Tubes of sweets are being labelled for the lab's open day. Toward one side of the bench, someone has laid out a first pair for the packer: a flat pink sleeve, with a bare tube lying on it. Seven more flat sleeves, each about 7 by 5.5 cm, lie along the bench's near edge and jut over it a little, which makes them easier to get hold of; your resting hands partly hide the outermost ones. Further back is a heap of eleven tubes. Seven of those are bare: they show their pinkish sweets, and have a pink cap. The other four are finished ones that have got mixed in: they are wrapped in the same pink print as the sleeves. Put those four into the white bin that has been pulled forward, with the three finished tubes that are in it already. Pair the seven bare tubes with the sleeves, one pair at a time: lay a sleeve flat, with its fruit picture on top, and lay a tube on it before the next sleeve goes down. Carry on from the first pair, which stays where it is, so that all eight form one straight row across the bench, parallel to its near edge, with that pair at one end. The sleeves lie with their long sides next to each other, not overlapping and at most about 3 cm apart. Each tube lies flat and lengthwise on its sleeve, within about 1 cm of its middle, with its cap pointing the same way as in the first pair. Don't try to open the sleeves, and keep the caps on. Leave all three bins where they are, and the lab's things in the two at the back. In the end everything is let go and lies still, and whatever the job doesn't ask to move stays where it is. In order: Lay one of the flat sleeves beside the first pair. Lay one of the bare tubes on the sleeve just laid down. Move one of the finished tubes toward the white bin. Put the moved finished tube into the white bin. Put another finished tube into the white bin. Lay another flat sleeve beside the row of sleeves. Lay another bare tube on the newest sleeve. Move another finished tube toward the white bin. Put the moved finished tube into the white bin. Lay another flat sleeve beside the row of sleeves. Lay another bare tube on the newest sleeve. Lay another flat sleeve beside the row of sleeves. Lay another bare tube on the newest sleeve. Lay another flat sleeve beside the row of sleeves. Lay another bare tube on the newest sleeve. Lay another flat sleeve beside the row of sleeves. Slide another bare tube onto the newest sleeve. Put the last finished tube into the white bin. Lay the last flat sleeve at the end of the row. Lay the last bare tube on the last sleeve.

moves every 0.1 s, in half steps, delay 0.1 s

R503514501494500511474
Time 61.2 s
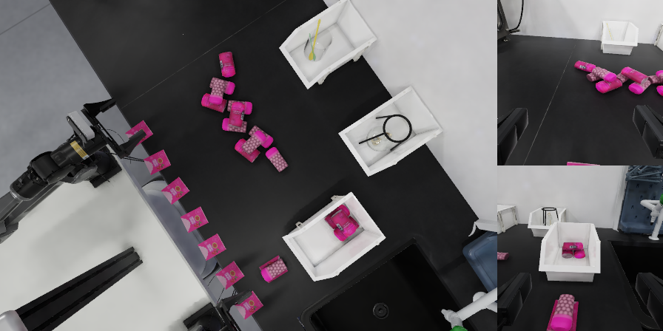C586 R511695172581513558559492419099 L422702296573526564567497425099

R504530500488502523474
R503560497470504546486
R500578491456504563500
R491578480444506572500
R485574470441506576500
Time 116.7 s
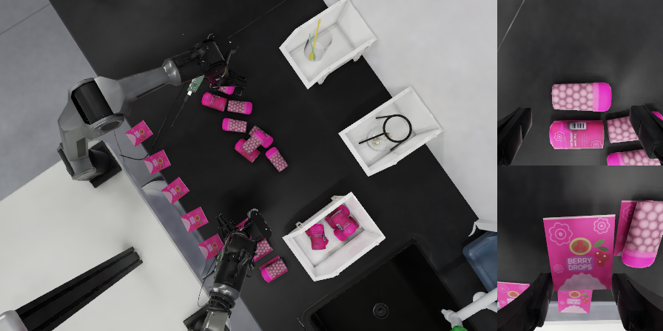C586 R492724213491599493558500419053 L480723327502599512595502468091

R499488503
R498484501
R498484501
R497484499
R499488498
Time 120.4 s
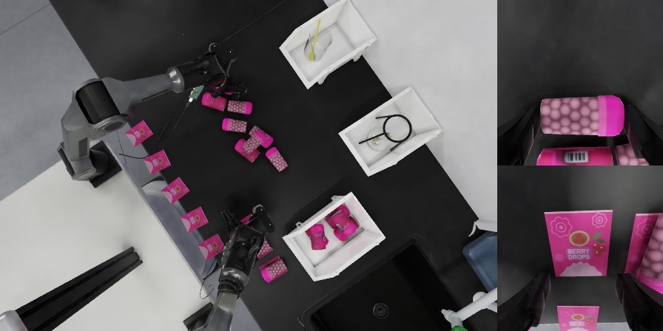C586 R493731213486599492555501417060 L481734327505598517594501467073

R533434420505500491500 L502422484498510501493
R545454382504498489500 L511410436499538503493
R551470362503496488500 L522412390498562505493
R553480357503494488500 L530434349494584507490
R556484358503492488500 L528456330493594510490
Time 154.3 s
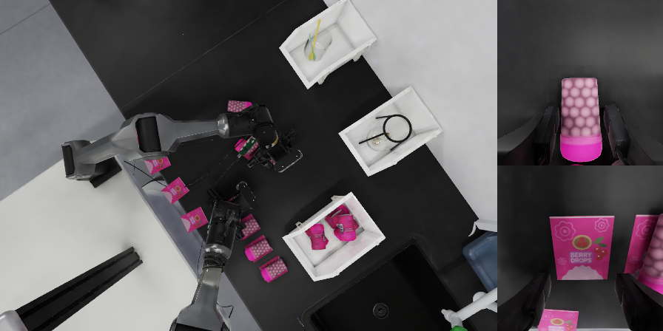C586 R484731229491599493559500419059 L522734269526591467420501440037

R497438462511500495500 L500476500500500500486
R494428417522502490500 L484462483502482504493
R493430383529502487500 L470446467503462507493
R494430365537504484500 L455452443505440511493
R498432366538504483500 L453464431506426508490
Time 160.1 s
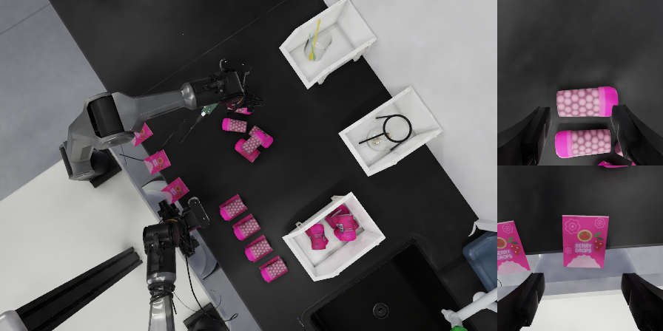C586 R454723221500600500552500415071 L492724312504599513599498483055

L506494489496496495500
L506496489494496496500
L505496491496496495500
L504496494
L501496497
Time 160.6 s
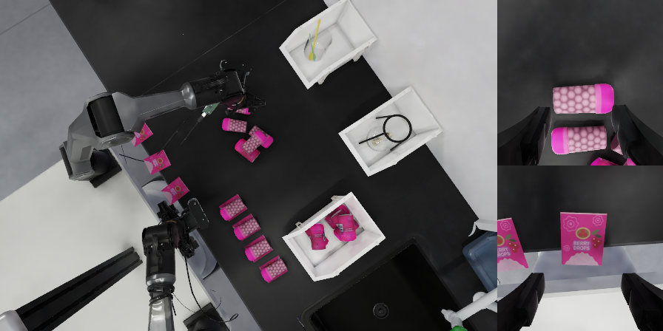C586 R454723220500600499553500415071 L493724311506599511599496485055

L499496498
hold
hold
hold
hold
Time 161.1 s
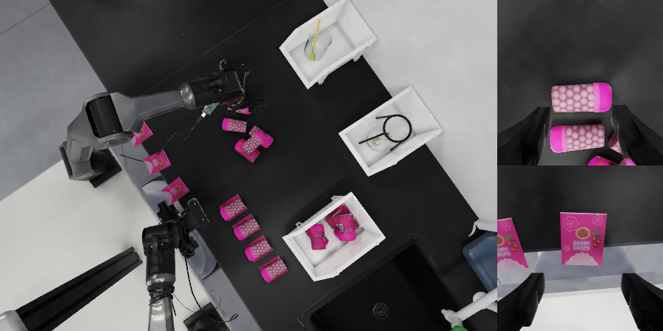C586 R454723220500600499553500415071 L493724311507599511599495485055

hold
hold
R501520502
R499538503
R500556504
R497568508
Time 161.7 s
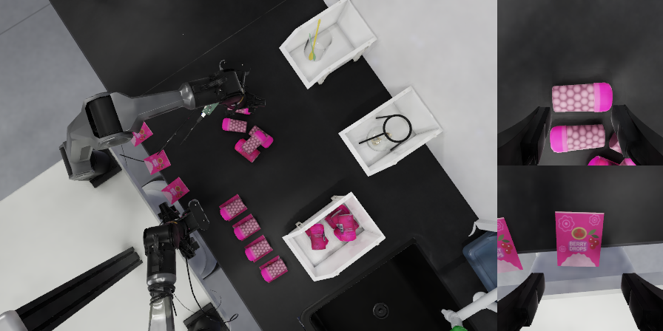C586 R454727219500600499552499415071 L493724311507599511599495485055

R499560507
R499546507
R499528507
R498516505
R499510503
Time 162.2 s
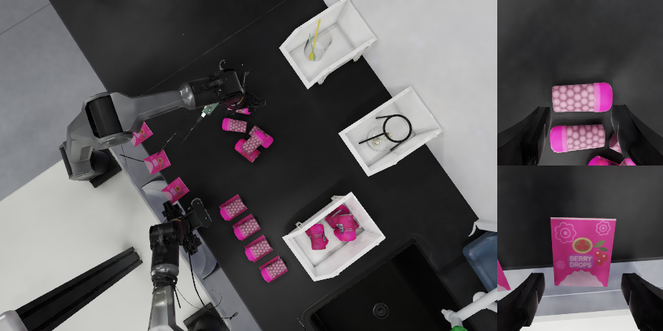C586 R454734220500600500552500415071 L493724311507599511599495485055

R499510503
R499510503
R499508503
R501506502
R498504501
R500502500
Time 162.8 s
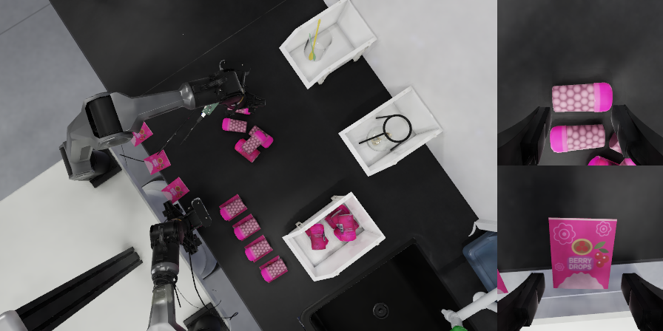C586 R454735220500600499552499415071 L493724311507599511599495485055

hold
hold
hold
R500500500500498500495 L503512501499500503538
R500500500500498500495 L504524500498500505538
R500500500500498500492 L509538500497500508523
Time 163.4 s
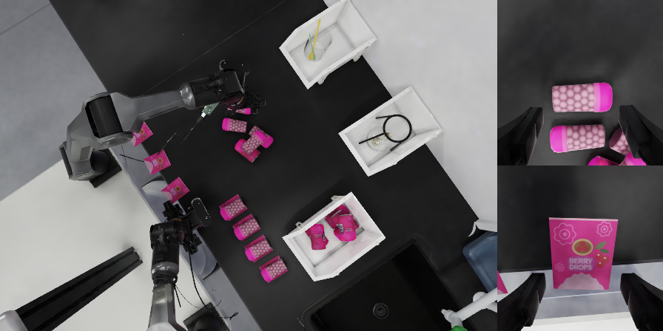C586 R454735220500600499552499415068 L493724311506599511599495485078

R500500500500500500492 L509550500496500511505
R500500500500500500492 L506548499496500511500
R500500500500500500492 L504540498497500508500
R500500500500500500492 L502528499
R500500500500500500492 L504522498
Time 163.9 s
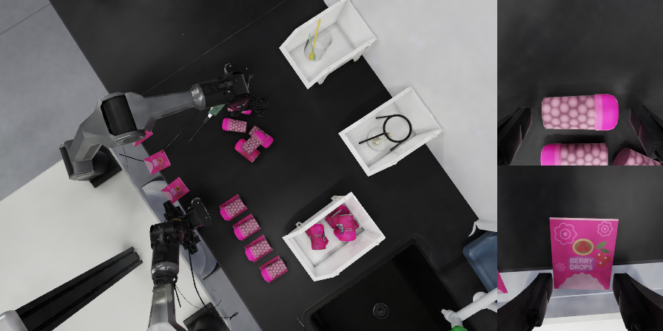C586 R454735220500600499553499415054 L494732311502600509599500485092

R500488500502500499492 L504514498
R500476500502500499492 L502508499
R508454509502500499495 L502506499
R519432522503498501506 L501506497
R548432560502494505500 L501506497
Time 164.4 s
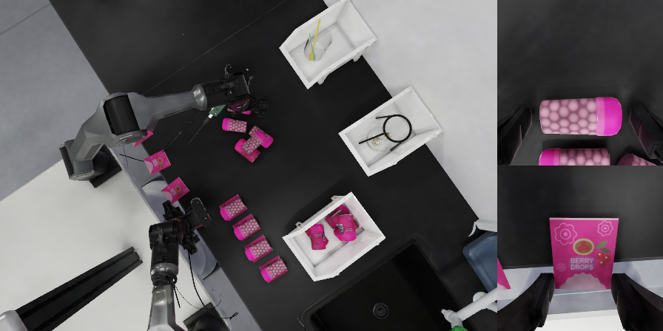C586 R454732221500600499554499416052 L494734311501600509599500485092

R579442590501492508500 L502506499
R593460603501492508500 L502504499
R595478603499490507500
R569508573494492507500
R544530546493494505500
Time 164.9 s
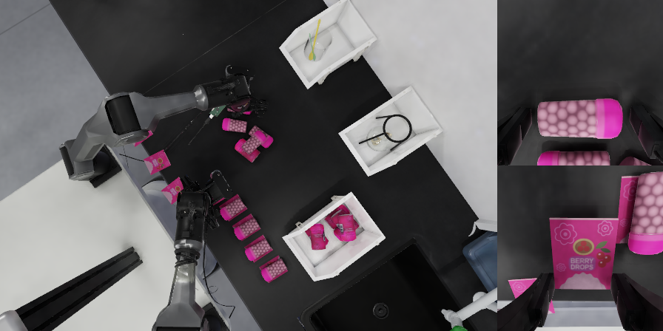C586 R471726241494600499558503419052 L494735311501600509599501485092

R520532520493498503500
R508522509
R505502507
R505488507
R505486507
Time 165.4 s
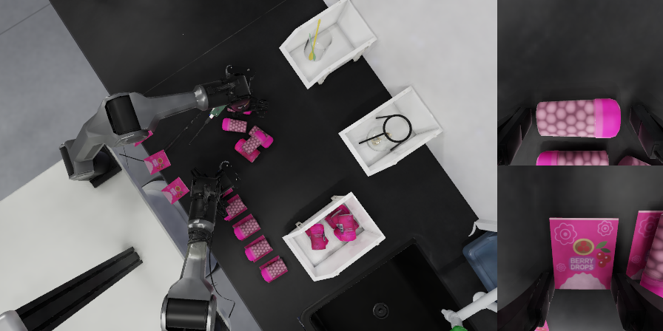C586 R473734243493600494559499420052 L495735311501600509599500485092

R503486507
R503486507
R505486507
R505486507
R502488505
R502488504
R499490503
R501492502
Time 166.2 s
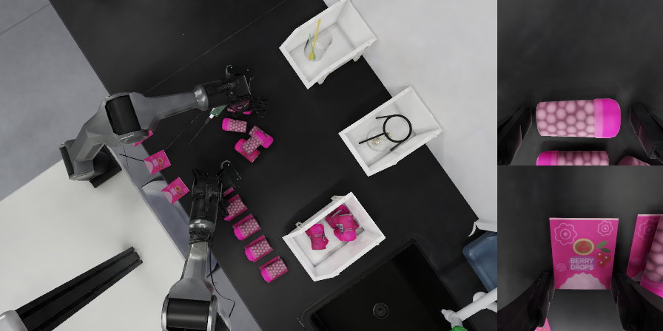C586 R473733243493600495559500419052 L495735311501600509599500485092

R500494500
hold
hold
hold
hold
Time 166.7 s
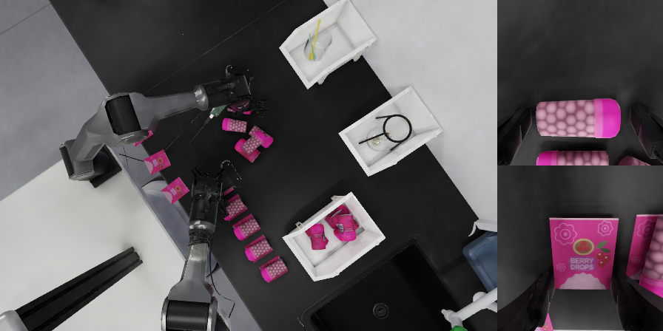C586 R473732244493600496559501419052 L495735311501600509599500485092

hold
R499500498497500499514 L500500500500500500493
R500500500497500499508 L499500498500500500493
R499488498500500500500 L500500500500500500486
R499478498 L500500500500500500486
R506458480505496498500 L499488498502500499486
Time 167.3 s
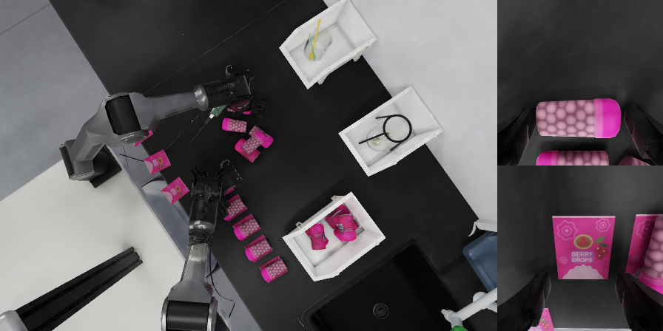C586 R473731244493600496559501419060 L495735311501600509599500485075

R513440464509492496500 L497476499501500497486
R525432423513484490500 L498448495502506495486
R540432393515478485500 L495420489505514491493
R551436373517474479500 L484412454504552494493
R554436369521472478500 L476418421504586500493
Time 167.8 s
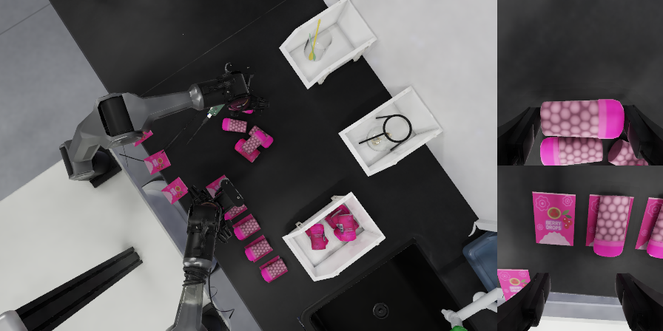C586 R478715226498600504567505426060 L495725309507599511597496478073

R555438371520470476500 L470448397503610507490
R554440374517470475500 L470472391502618510490
R546456401513476479500 L468490392502620510490
R537472425505482482500 L469498394502622510490
R523494464498488490500 L469500394503622507490
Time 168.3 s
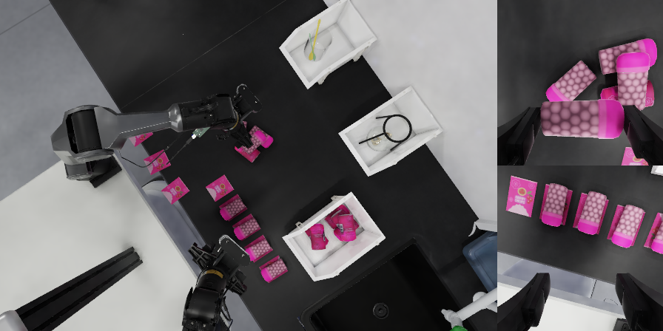C586 R486699201509597521579506439060 L489717287507600505550501414073

R515508489495492493500 L471500395502622505490
R511516504494496496500 L473502394501620502490
R510520509495498498500 L476502395500620500490
R511518510495500498500 L475506393502620499490
R511518510495498498500 L475510393501620497490
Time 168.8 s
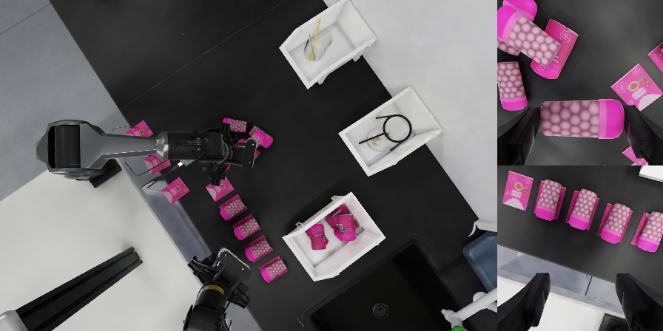C586 R487698198510597521580505441060 L484716265507600499467501406073

R509516511 L477536397501614497490
R507514510 L476562401498610496490
R503508507 L485580435497572499490
R502504504 L494588466498538501490
L499576487499512503490
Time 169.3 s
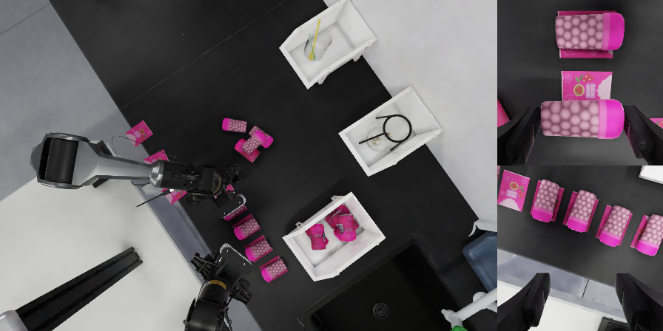C586 R488700200510598520581503441060 L480725248507600494416503446073

L500562496
L498540496
L497526497
L496518495
L494516496
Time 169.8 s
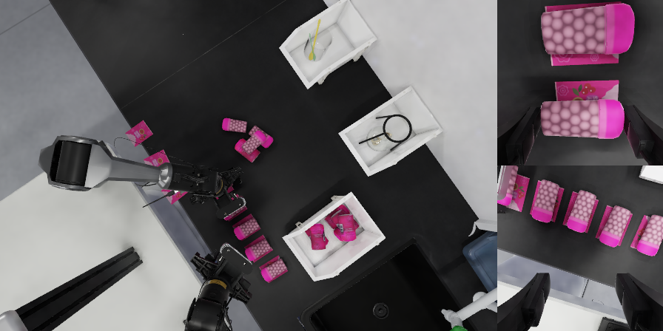C586 R488700200510598519581503441060 L480731249507600495416503446073

L494516496
L494516496
L494514496
L497508497
L499504498
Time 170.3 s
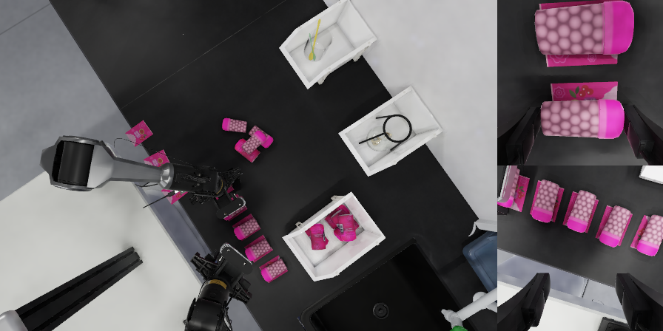C586 R488700200510598519581503441060 L479733248505600494416501446073

hold
hold
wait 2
L500500500500500500514
L500498500500500500513
L500488500500500500508
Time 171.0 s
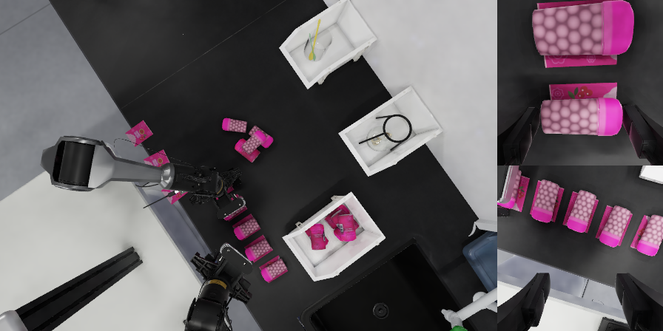C586 R488700200510598519581503441060 L479733248505600494416501446084

L498476501
L494448501500496500500
L493420499500492500500
L465418496499456503500
L438430492499424507500
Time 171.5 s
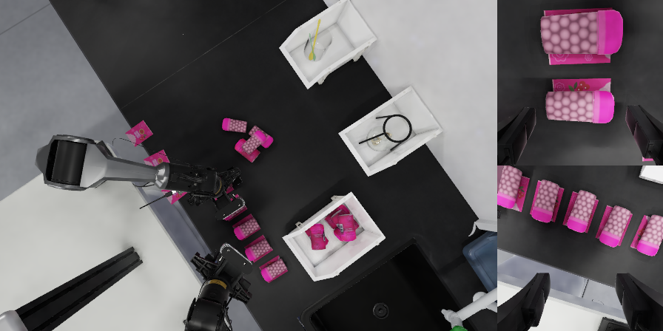C586 R488700200510598519581503441060 L479726247506600493418501443084

L417458490498402510500
L409484492499394513500
L407496493501392513500
L410500494503392512500
L413502495502392510500
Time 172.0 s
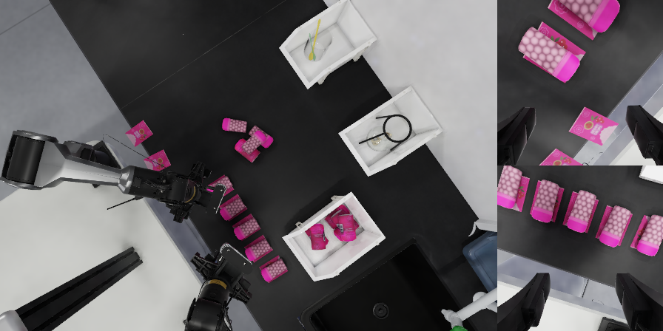C586 R488700200510598519581503441060 L460718244503600496478496402084

L415504496504394509500
L417516495504396509500
L421528495506398508500
L441540500505420507500
L458546503506442504500
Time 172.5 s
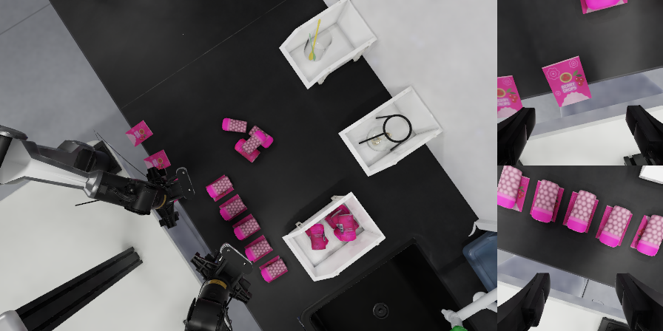C586 R488700200510598519581503441060 L443720241500600497548498412084

L479534507506470504500
L491520508506488504500
L498512510506496504500
L496510511506500504500
L496510511506500504500
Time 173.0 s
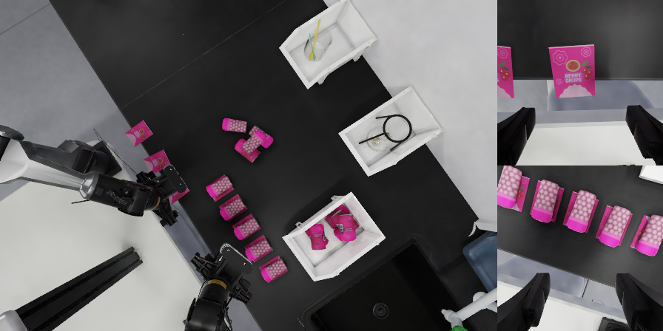C586 R488700200510598519581503441060 L442723240502600497558497419084

L496510511506500504500
L495510509506500504500
L496508506
L497506503
L499504503
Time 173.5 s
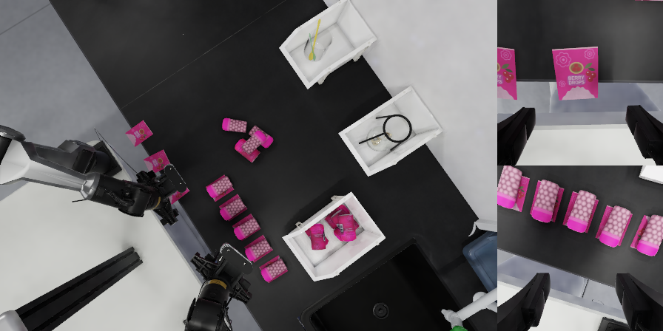C586 R488700200510598519581503441060 L441724241501600500558499419084

hold
hold
hold
hold
L498520501500500500489
L496538502500500500489
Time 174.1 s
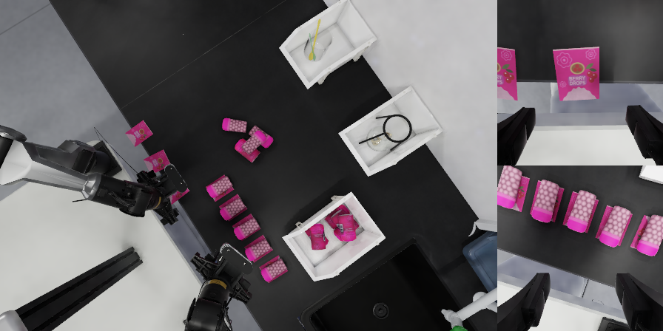C586 R488700200510598519581503441060 L441724241500600500558500419082

L498556501500500500494
L502562499
L504550498
L505536498
L503518497
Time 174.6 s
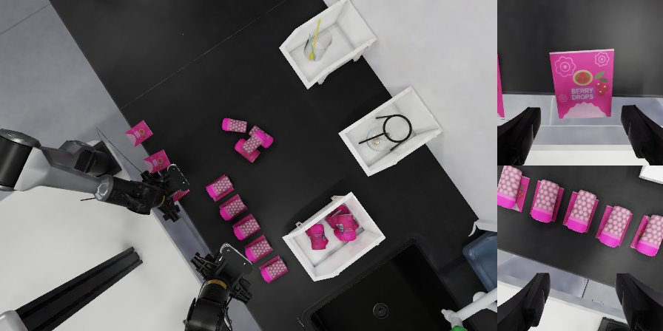C586 R488700200510598519581503441060 L440735242499600501559502419074

L503508497
L503502497
hold
hold
hold
hold
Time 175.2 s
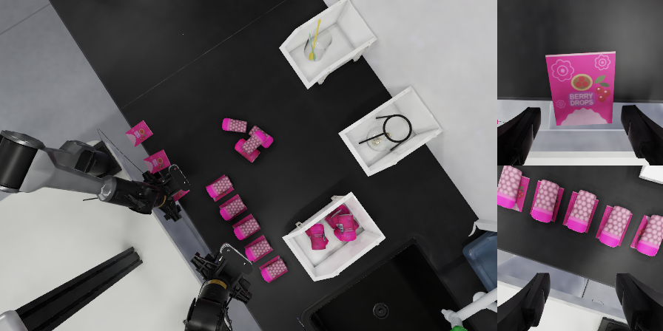C586 R488700200510598519581503441060 L441737242499600501559501419074

hold
hold
hold
L500500500499500498495
L500500500499500498495
L500500500500500500492
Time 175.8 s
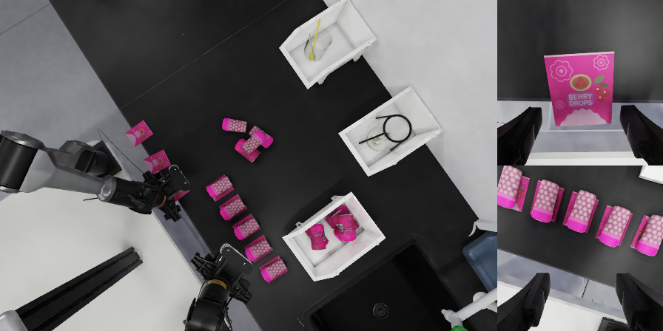C586 R488700200510598519581503441060 L440737242500600501558501419070

L500498500500500500492
L500498500500500500492
L500498500500500500492
L502498499500500500492
L500498500500500500492
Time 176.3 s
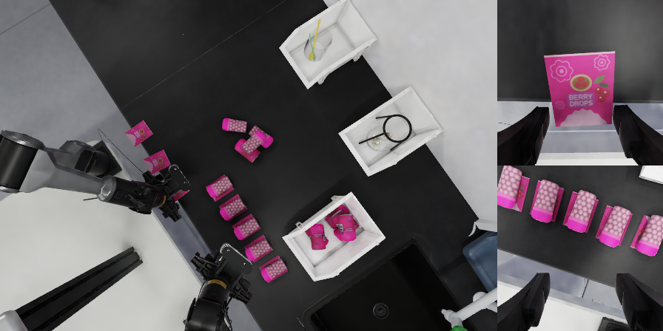C586 R488700200510598519581503441060 L441737242500600501558501419055

L500486500500500500492
L500474500500500500492
L512452508498500501495
L524436516498502501495
L560438543496504506506
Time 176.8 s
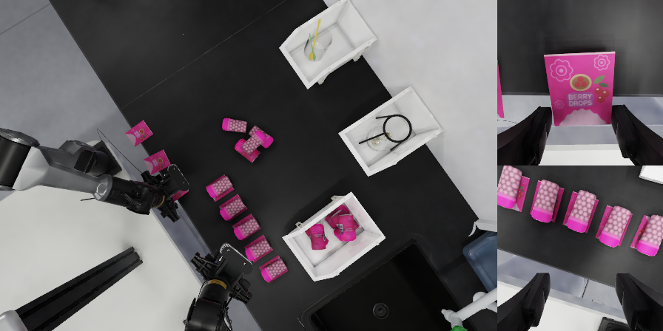C586 R488700200510598519581503441060 L442731243500600500557500418053

L591448567493506510500
L608468582492508512500
L609486584492508512500
L574520559493506510500
L543546534494504507500
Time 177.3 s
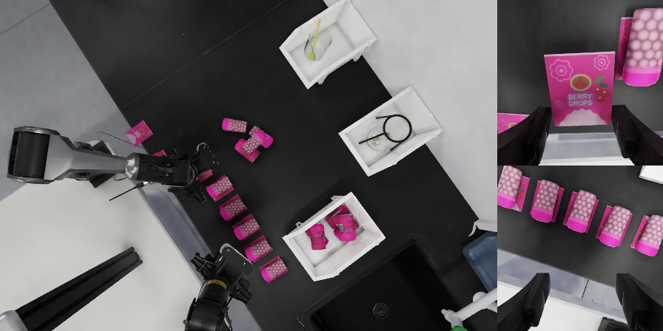C586 R488700200510598519581503441060 L463726258494600497554501416053

L516546511
L512534501
L511514500
L504504500
hold
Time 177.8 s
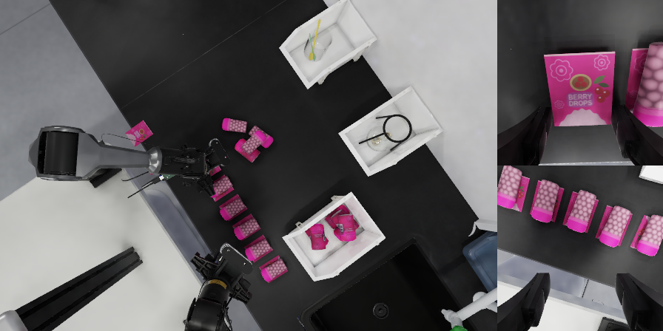C586 R488700200510598519581503441060 L464733259491600496552501414053

hold
hold
L500498500499496498514
L500496500499496498507
L500486500
